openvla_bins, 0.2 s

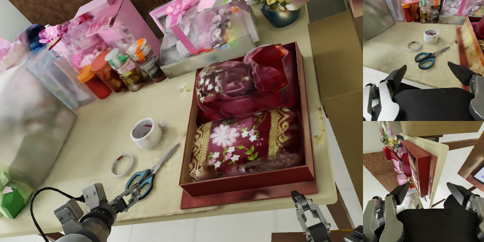R 223 173 644, -3 -30 95, 38 88 28, 93. L -154 189 903, 16 -20 97, 85 -46 -24, 97. Camera 705, -50 -60 -63

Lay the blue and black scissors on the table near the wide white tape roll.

128 127 124 128 127 129 255 128 128 128 128 128 128 246
